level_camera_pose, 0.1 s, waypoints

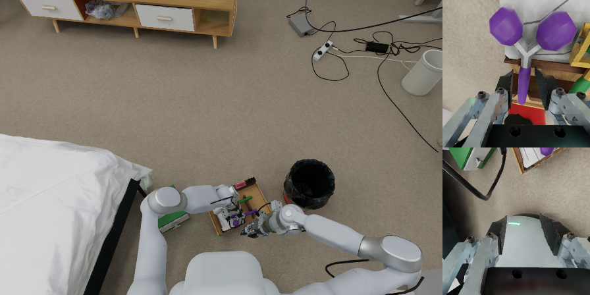R 93 1254 252, -57 82 -7, 82 56 -9, 47. L 99 1422 390, 36 93 -5, -38 19 91, 31. Camera 1562, -1 87 50, 100 1 0
R523813313443582493582556491047 L525856347536593495462519591031

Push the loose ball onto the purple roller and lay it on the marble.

R523814313443582493582557491048 L525855348536593495462520591032
